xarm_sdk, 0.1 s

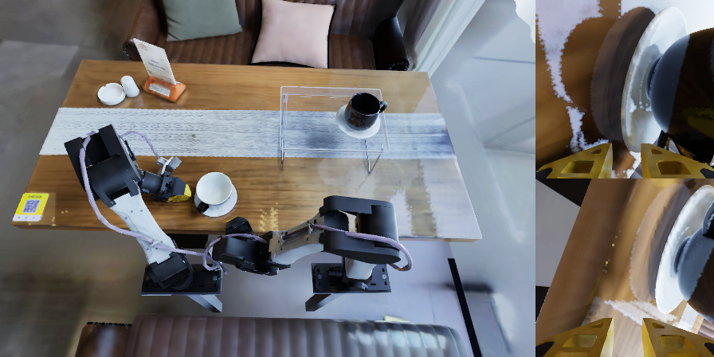R 140 92 29, 68 35 -64, 53 37 77, 15. L 239 243 32, -8 -82 -56, -2 -56 83, 15. Camera -152 22 873, 47 -3 -88, -1 -100 2
right.set_servo_cartesian([140.4, 91.5, 28.6, 129.9, 3.8, 120.1])
right.set_gripper_position(135)
left.set_servo_cartesian([239.5, 242.6, 31.6, 124.1, 1.6, -4.4])
left.set_gripper_position(138)

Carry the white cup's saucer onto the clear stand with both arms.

right.set_servo_cartesian([151.5, 103.1, 34.8, 128.3, 0.9, 118.5])
left.set_servo_cartesian([245.5, 257.0, 31.2, 126.6, 0.6, -2.0])
left.set_gripper_position(140)
